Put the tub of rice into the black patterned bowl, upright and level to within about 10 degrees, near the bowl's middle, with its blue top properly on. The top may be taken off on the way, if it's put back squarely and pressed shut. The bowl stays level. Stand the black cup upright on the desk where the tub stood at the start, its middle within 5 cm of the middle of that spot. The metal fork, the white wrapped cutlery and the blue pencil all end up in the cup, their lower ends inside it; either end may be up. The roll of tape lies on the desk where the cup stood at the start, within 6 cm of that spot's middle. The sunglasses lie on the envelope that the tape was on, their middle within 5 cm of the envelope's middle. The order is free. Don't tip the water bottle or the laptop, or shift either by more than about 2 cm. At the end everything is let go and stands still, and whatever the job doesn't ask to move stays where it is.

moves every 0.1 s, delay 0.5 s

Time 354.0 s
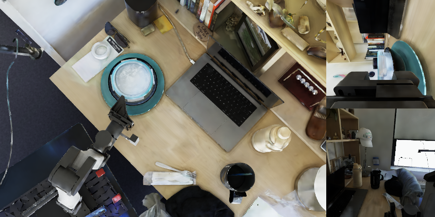C581 R462833314552509585496600492016

R500505500498500501515
R500505499498500501515
R500505500498500501515
hold
R500497500
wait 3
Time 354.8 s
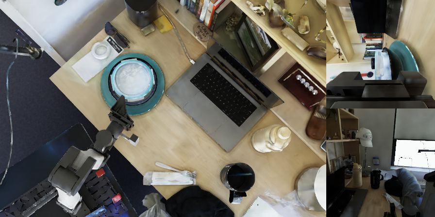C581 R462835314552512584495599489034

R497498496
R494497491
R488496481
R484494471
R492488467498499496500
R504469471501498492500
R522446477502496485500
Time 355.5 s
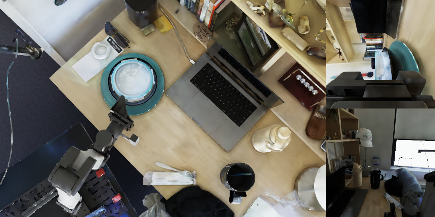C581 R462835313552512584495599489032

R531440478500494482500
R537444474492491481500
R540448473487488480500
R541450471483487480500
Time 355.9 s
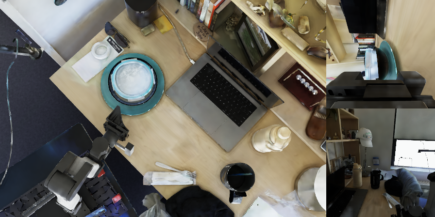C581 R457843303551525582490597477031

R539455469480485480500
R535463469479485481500
R534466469479485481500
R534468471481485480500
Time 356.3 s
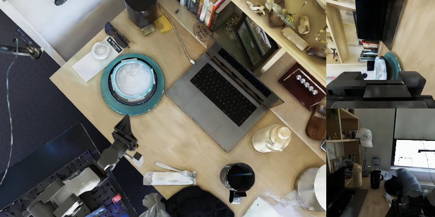C581 R470830293554524581501596471031

R537470472482486480500
R541474473482487480500
R543475473483488480500
R546474474483489479500
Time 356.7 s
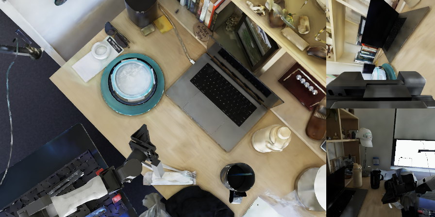C581 R487818281552533579517586452031

R548474474484489478500
R550475474484490477500
R552477474484490477500
R554479474484491477500
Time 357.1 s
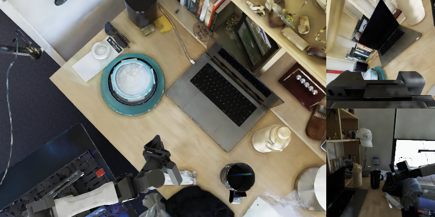C581 R499813271548544576532572438031

R556479475485491477500
R555480475485492477500
R555479475485493477500
R554480475486494478500
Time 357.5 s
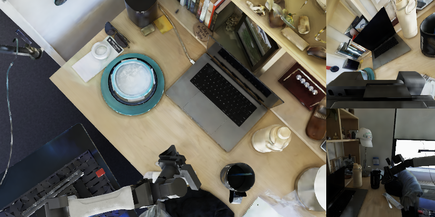C581 R513810262547552572545556430031

R554479476486495478500
R552480477486495479500
R549481477487496479500
R545481480488497481500
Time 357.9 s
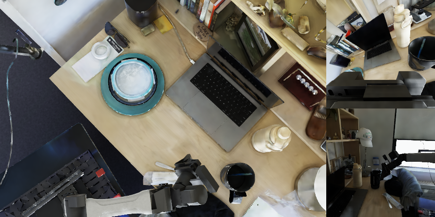C581 R527809254546557568557539428031

R541482481490497482500
R536481484492498483500
R531482487494499485500
R526483490495500486500
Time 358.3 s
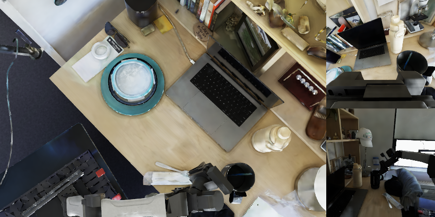C581 R540808248548560563566523428031

R525481493496500486500
R522482494498501487500
R522481495499501487500
R521480496500501487500
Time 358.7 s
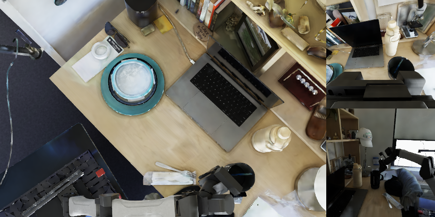C581 R547808243550562560570511430031

R522480496500501487500
R522480497500502487500
R523479497500502487500
R521481498500502487500
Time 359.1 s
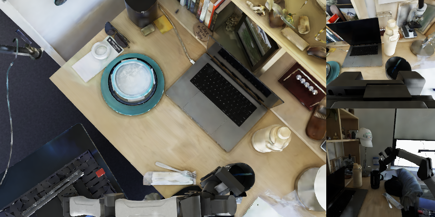C581 R549808242550564559571508430031

R520482498500501488500
R516487499501501491500
R511489500501500493500
R508492501501500495500
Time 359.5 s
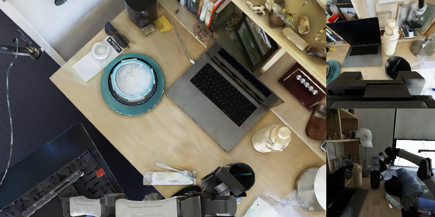C581 R549808241550564558571508430031

R505495501500500497500
R502498502
hold
R499502502
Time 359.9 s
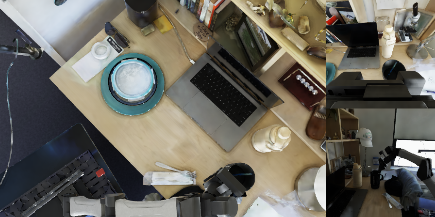C581 R552805240555561558571502430031

R498503501
R498503501
R498503500
R499503500
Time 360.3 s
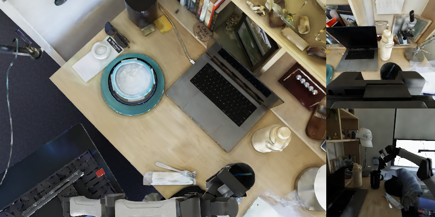C581 R554803240558558558571499429031

R499503500
R499503500
R499502500
R498502500
R498501500
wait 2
R500501502
R502502504
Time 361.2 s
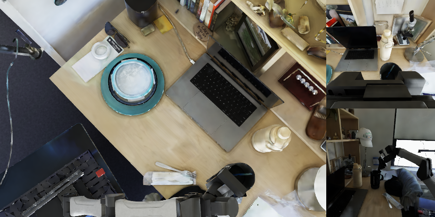C581 R555803240558558557571499429031

R506505507500498499500
R510507510
R513509514501496498500
R513510519501495498500
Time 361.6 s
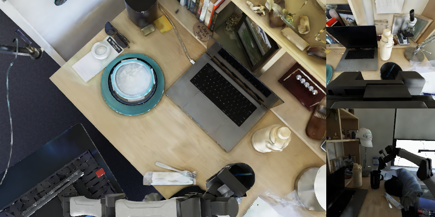C581 R554804240557558557571500429031

R511510521501495497500
R510509521501494496500
R509508520501494496500
R512507518501494494500
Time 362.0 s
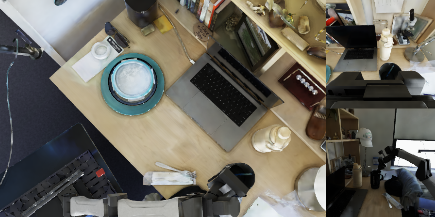C581 R557805241558558557571499429031

R512510515501495495500
R509509513501496496500
R507510511501496498500
R505512509501497500500
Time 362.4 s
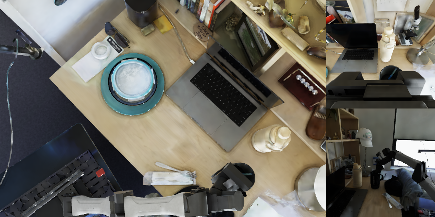C581 R560810245556558559573499431031

R504512509501497500500
R501511508501497500500
R501510508501497501500
R500509508501497501500
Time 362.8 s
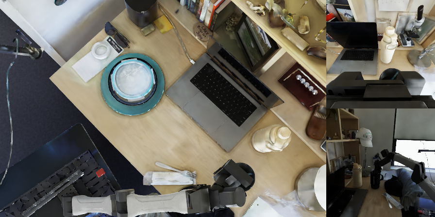C581 R562813247556557560574498433031

R501503508501497499500
R499505508501497499500
R499506508501497499500
R499504509501497498500
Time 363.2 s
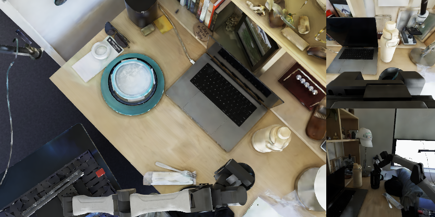C581 R563818247554559560574500433031

R498495508502497498500
R496494507502498499500
R495494507502498500468
R495494507502498500468
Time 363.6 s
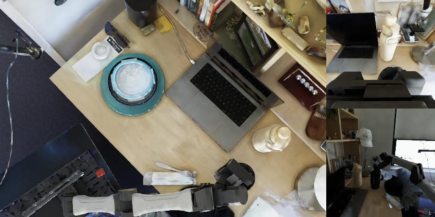C581 R564822247553560560574501433031

R494494506501498500482
R494495506501498500489
R495495506501498501489
R495495505501498501489
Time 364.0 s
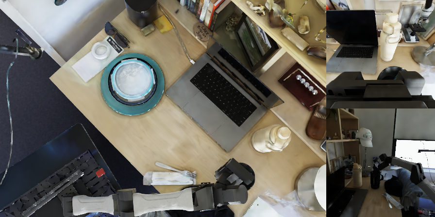C581 R564824248554559560575499434025

R496494505
R498494504
R500490503
R502486502501500498490
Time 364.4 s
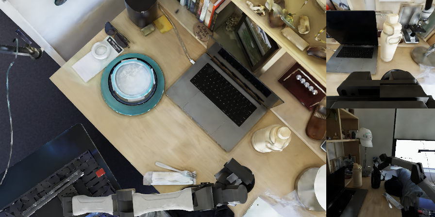C581 R564824248554559560575499434012

R507481500501500494490
R509479498501501492490
R511473497501501489490
R512467497501501487490
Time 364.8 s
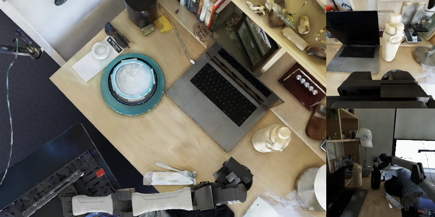C581 R562823249551560561576501435011

R512459496501501485490
R513451496501501483490
R514445496501501481490
R514441496501501480490
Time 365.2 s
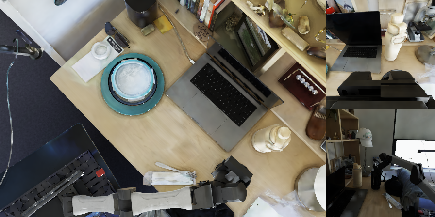C581 R560822250549561562576504435011

R515438496501501479490
R515438497501501478490
R515439497501501478490
R515441496501501479490
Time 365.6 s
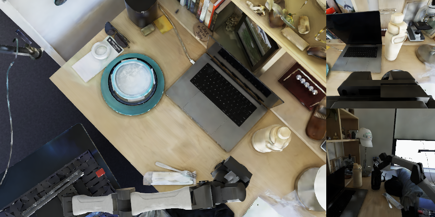C581 R560821250549561562576504435011

R514447496501501481490
R514454497501501483490
R514457496501501484490
R514458496501501484490
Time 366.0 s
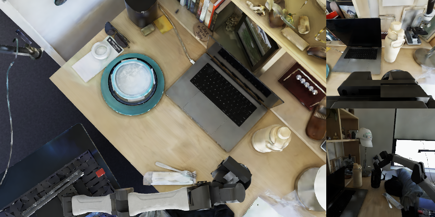C581 R560816250552558562576501435011

R513461496500500484490
R512466496500500486490
R512467496500501486490
R512468496500501487490
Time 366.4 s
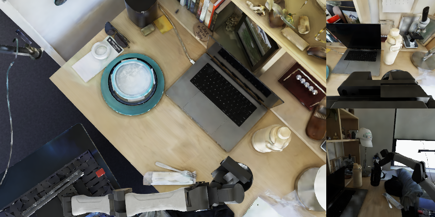C581 R560811250554556563576499435011

R511473496500501489490
R508479496500501491490
R506489497499500494490
R503503498
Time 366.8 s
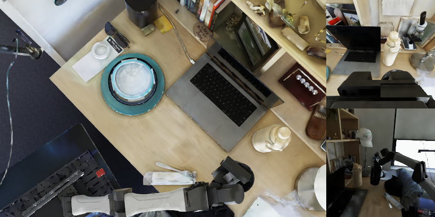C581 R561809251556554563576497435011

R501510498
R500511499
R500511499499500503490
R500510499500501503490
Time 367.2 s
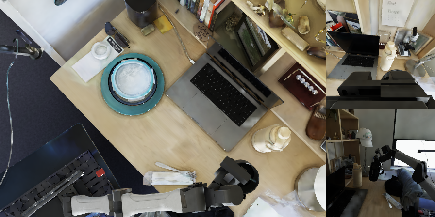C581 R563800251561547564575489435011

R500508499
R500508500
R500502500
hold
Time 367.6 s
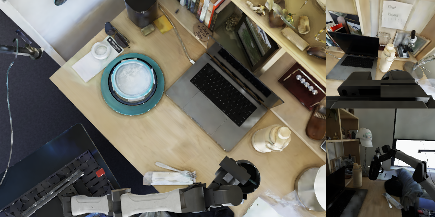C581 R564799251562546564575487436011

hold
R498499501
R497499502
R493499505500500501490
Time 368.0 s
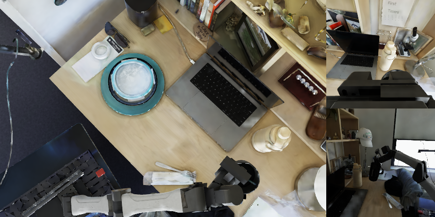C581 R563801251561547563576489435011

R490492507
R482484512500500498490
R475478520500500497490
R467475530500500497490
R463476537500499497490
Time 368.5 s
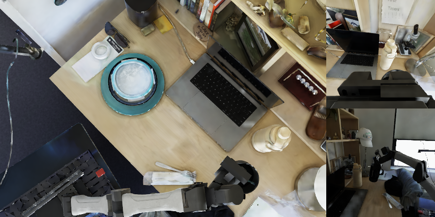C581 R563805250560549563576490435011

R457480541500500499490
R454485540500501500490
R452489539500502502490
R452492538499503503490
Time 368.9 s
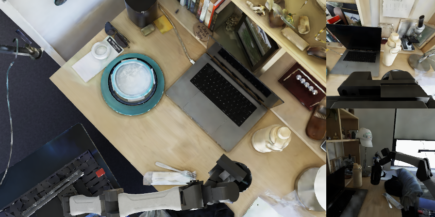C581 R557807252558554561575493435011

R452492537499503503490
R451494537499503504490
R450495536499504504490
R450496535499504505490
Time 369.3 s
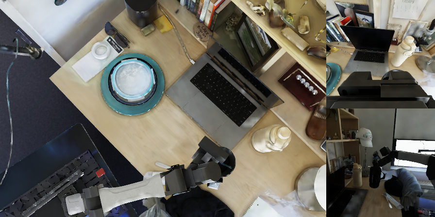C581 R541804265555556562577493437011

R449498534499505506490
R449500533498505506490
R453505526498505506490
R458509521498505506490
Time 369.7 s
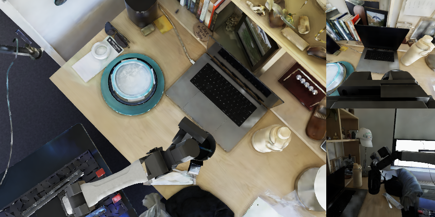C581 R525803278552560561578495438011

R467514513498505505490
R474516510498506503490
R483521506499505502490
R490524504500504500490
